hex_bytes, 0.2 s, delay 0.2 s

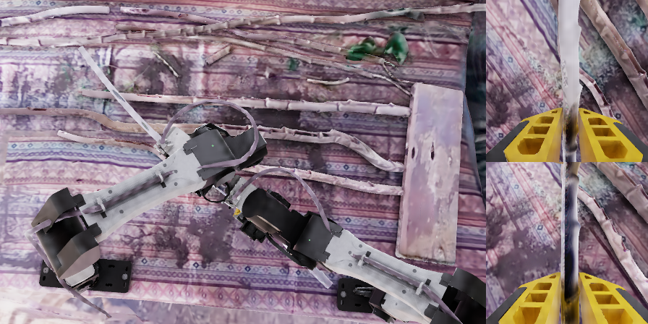R 4 943 116, -49 80 36, 58 0 81, 15. L -94 920 188, -25 95 19, 61 0 79, 13. Camera 1045, 0 98 22, 100 0 0

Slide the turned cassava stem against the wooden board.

7F48387DE8418117ACFFF8307F777780581580291C
